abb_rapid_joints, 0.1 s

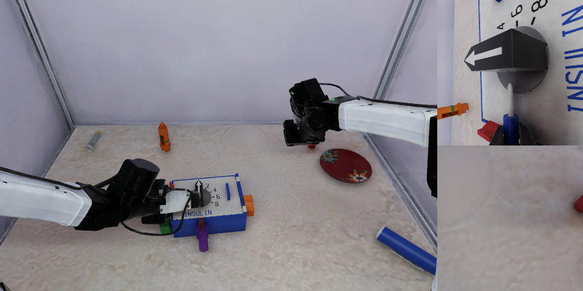R joints 24 113 91 -29 15 16, 488 -213 145, 64 3 -77, 7 -100 2, 41. L joints -46 91 40 11 -11 57, 310 127 91, 66 -42 -63, -71 -5 -70, 12. Camera -169 10 665, 77 0 -64, 0 -100 0
T_ROB_R: MoveAbsJ [24.3,113.4,90.6,-28.9,14.7,15.9], vmax, fine, tool0;
T_ROB_R: g_MoveTo 41.0;
T_ROB_L: MoveAbsJ [-45.9,90.7,40.0,11.3,-10.9,56.7], vmax, fine, tool0;
T_ROB_L: g_MoveTo 12.1;

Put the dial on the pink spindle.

T_ROB_R: MoveAbsJ [19.1,117.2,91.0,-24.2,9.2,9.7], vmax, fine, tool0;
T_ROB_L: g_MoveTo 6.2;
